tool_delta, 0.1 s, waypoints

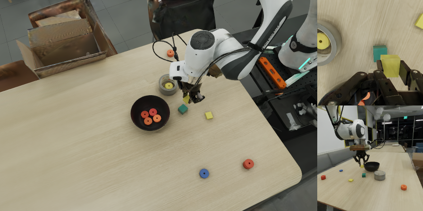R 118 845 467, -1 100 0, 63 1 -77, 28. Camera 958, -1 89 46, 100 1 0

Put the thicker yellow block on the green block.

R490497509498502494472
